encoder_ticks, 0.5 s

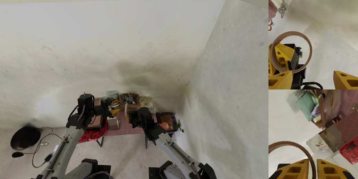R joints 34 66 48 -7 -12 107, 290 16 237, 60 68 -41, -54 -3 -84, 9. L joints -5 63 63 -28 51 -95, 293 77 323, 49 -81 -31, 54 1 84, 50. Camera -78 -51 879, 67 4 -74, 4 -100 -2
2440,2795,2590,1970,1907,3264,9,1993,2769,2765,1725,2623,971,50

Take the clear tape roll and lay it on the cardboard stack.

2443,2792,2603,1977,1903,3263,3,1993,2769,2765,1725,2623,971,49
